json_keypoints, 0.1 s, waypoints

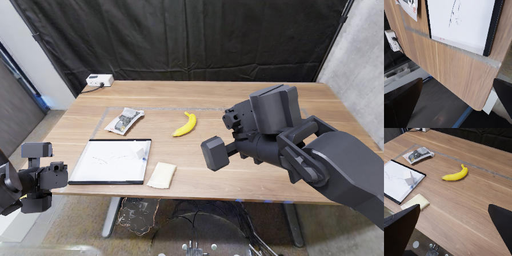R 342 -38 282, 69 39 -61, 50 -87 0, 86. L 321 486 135, 66 25 -70, -73 0 -69, 86. Camera 46 38 629, 68 2 -73, 2 -100 -1
{"right": {"points": [258.9, -84.4, 355.0, 315.3, 8.4, 281.5, 367.7, -83.5, 281.9]}, "left": {"points": [241.0, 455.8, 219.2, 282.1, 486.6, 98.4, 359.3, 486.1, 171.1]}}

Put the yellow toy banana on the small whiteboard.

{"right": {"points": [258.9, -82.5, 353.1, 315.0, 10.1, 279.0, 367.4, -82.0, 279.2]}, "left": {"points": [241.6, 455.8, 219.8, 281.9, 486.6, 98.9, 359.4, 486.7, 171.1]}}
